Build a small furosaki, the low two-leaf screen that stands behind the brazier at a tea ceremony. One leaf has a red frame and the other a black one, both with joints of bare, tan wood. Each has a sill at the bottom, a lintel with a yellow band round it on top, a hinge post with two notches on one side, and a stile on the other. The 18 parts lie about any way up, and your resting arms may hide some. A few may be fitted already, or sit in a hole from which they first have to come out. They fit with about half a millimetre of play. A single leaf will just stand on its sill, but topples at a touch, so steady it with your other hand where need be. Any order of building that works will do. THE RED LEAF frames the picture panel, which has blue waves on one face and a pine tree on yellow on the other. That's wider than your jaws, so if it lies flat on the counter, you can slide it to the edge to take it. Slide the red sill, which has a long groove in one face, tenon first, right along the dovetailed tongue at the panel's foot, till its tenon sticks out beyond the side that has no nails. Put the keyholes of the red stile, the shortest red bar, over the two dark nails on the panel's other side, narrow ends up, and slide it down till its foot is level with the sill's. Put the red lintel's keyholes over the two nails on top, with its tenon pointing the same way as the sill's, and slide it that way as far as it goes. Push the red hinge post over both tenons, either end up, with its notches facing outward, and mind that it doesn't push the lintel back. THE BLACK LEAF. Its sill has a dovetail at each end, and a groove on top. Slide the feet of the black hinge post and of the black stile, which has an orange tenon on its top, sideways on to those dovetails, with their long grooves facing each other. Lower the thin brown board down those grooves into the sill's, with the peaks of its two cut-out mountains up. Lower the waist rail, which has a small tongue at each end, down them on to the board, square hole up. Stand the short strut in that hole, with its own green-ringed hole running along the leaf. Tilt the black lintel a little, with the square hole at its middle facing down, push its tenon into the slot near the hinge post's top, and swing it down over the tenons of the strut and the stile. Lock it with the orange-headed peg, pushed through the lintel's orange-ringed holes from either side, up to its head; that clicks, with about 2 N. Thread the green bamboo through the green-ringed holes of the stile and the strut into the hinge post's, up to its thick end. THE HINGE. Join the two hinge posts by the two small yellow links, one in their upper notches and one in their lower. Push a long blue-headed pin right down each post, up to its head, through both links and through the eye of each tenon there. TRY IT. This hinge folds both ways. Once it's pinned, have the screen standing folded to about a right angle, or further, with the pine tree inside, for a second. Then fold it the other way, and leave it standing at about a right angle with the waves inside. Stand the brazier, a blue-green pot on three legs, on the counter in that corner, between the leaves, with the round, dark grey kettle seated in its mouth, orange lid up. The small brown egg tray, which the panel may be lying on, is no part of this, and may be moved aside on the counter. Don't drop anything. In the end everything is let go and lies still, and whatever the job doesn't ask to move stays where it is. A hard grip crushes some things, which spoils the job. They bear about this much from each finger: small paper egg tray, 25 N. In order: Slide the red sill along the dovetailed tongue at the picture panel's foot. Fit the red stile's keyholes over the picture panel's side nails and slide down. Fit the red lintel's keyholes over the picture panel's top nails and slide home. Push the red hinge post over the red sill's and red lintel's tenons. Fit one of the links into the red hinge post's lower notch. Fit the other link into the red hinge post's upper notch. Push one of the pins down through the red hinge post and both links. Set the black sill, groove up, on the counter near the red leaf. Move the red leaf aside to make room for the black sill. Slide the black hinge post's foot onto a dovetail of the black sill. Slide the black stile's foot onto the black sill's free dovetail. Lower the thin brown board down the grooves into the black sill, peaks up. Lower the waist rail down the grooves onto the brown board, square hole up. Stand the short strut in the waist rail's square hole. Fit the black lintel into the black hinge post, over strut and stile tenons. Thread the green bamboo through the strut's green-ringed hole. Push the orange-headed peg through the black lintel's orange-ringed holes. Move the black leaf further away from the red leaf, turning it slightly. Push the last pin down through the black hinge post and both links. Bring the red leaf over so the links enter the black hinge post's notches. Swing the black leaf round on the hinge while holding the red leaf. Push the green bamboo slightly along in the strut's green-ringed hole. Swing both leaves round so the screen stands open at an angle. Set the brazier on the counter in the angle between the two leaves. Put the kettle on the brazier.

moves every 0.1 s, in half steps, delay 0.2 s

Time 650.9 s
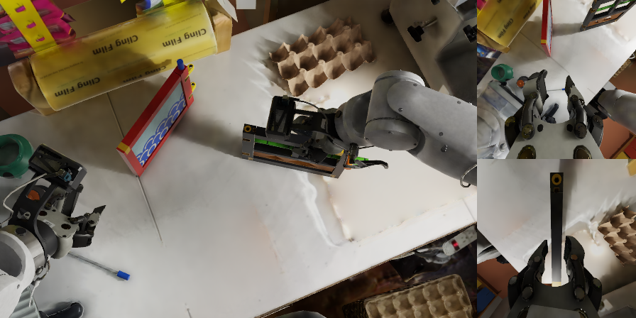C572 R531732336453587513523498597032e623668281 L446700300530577557588501453032e416638187

L481480494
L481480494
L479478493
L479476493
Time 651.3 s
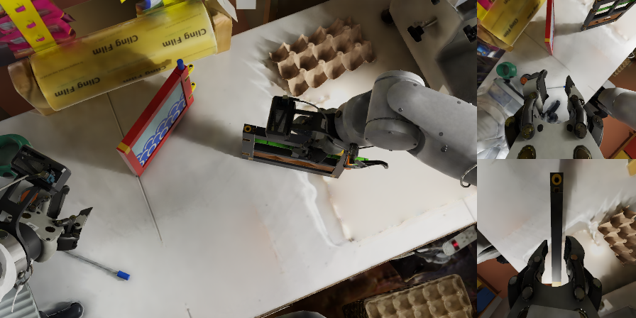C572 R531732336453587513523498597032e623668281 L442696298530577557588501453032e416638185

L479476493
L481478494
L488488497
L494496499
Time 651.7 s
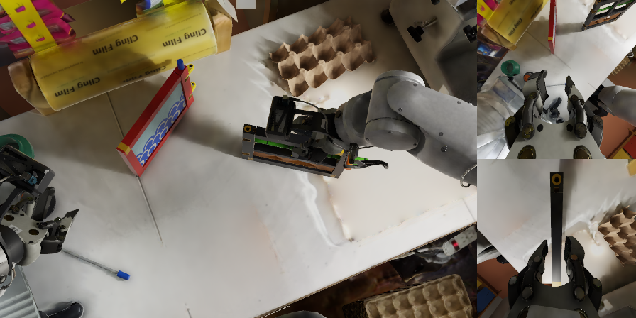C572 R531732336453587513523498597032e623668281 L438692296530577557588501453032e415639183

L498498500
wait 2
R513474497
R526448493
R511446488506492501500
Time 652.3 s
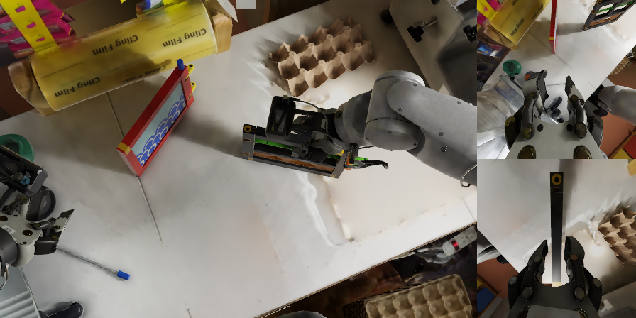C572 R531732335453587512523498597032e624668281 L437691296529576557589501454032e415639182

R490460481513482499500
R470484471515472495500
R456494468517468496500
R450500465518466494500
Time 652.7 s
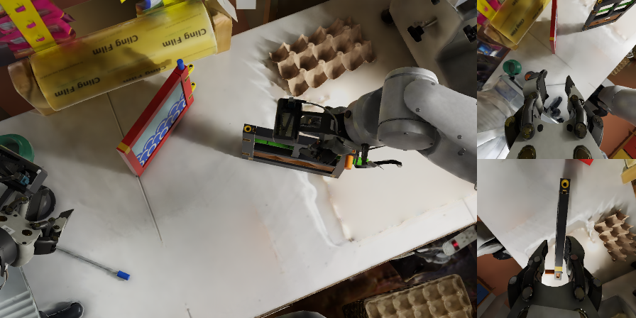C572 R532724332453587513514493599032e626667279 L437691296529576557589501454032e415639182

R451502463518466494500
R451504463516466493500
R451504463516466493500
R450504465518466494500
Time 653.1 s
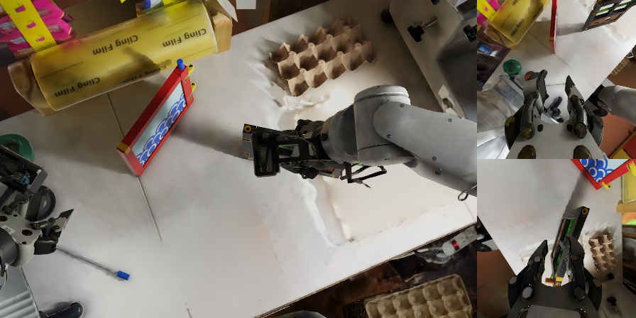C572 R523724326453587513490480598032e621664281 L437691296529576557589501454032e415639182

R449504462518466494500
R451504463516466493500
R451502463516464493500
R450502465518466494500
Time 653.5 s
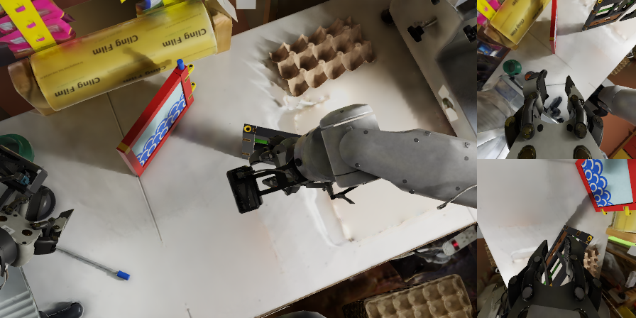C572 R513725319454588513467469589032e615660284 L437691296529576557589501454032e415639182

R449504462518466494500
R449504460518466494500
R451504463516466493500
R451504463516464493500
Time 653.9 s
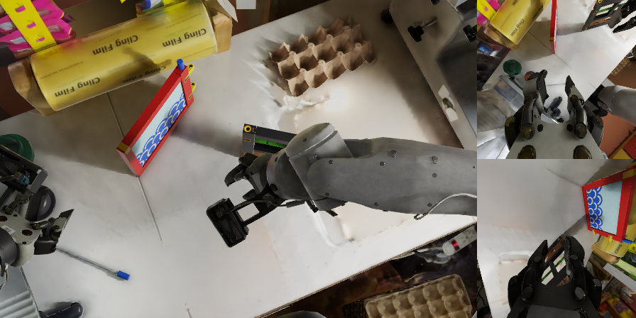C572 R503725312454588513445460574032e607657287 L437691296529576557589501454032e415639182

R450504465518466494500
R451504463517466496500
R451504463515466495500
R451504463516468493500
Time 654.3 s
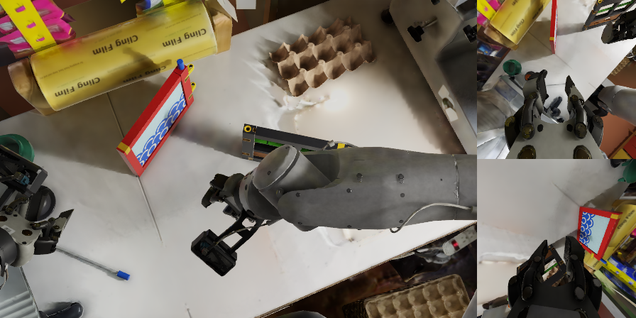C572 R493726305455588513428455552032e598655289 L437691296529576557589501454032e415639182

R449502464518466494500e441480499
R449502462518466494500e442480495
R452502467518468494500
R450502465518466494500
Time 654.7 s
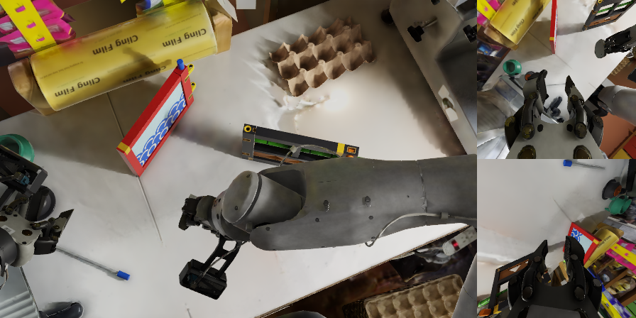C572 R483727298455588513416453528032e588653290 L437691296529576557589501454032e415639182

R451504463518466494500
R449504462518466494500e439478480
R449504462515466495500e439470472
R452502469520468494500
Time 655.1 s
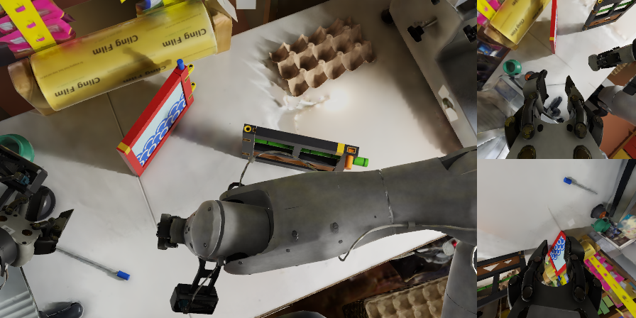C572 R473727291456589514411455500032e577652290 L437691296529576557589501454032e415639182

R452502469520468494500
R451502463518468494500
R451504463516468493500e438472456
R452506465516466493500e439464444
